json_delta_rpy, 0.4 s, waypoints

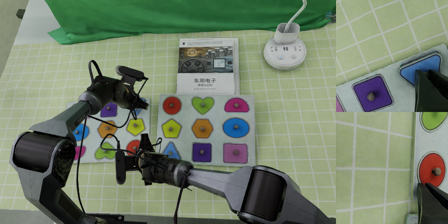R 218 186 20, 34 34 -88, 92 8 39, 4. L 395 233 35, 29 -3 -96, -34 -94 -8, 12. Camera 1 -5 837, 41 13 -90, 6 -99 -12

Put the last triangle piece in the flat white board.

{"right": {"position": {"x": -1.6, "y": -6.1, "z": -10.0}, "rotation": {"roll": -1.9, "pitch": 1.1, "yaw": -0.4}}, "left": {"position": {"x": 0.0, "y": 0.0, "z": -4.0}, "rotation": {"roll": 0.3, "pitch": -0.4, "yaw": -0.1}, "grip": 0.07}}
